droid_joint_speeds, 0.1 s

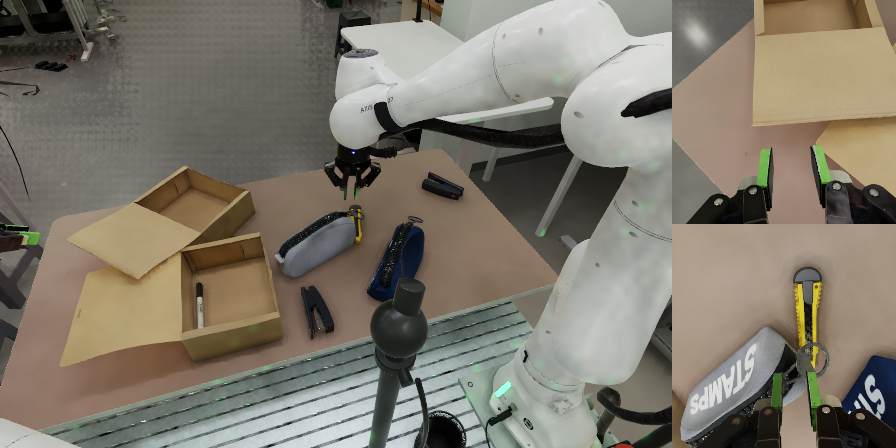R joints 42 1 -17 -123 3 126 44, 491 -168 124, 1 3 -100, -29 -96 -3, 18. L joints -33 -46 58 -148 -5 140 74, 462 505 208, 49 -51 -70, -72 -69 0, 30. Camera -216 87 741, 69 -21 -69, -29 -96 0

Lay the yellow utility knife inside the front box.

[-0.02, -0.01, -0.01, -0.01, -0.05, 0.01, -0.01, 0.77, 0.00, 0.00, 0.00, 0.00, 0.00, 0.00, 0.00, 0.64]
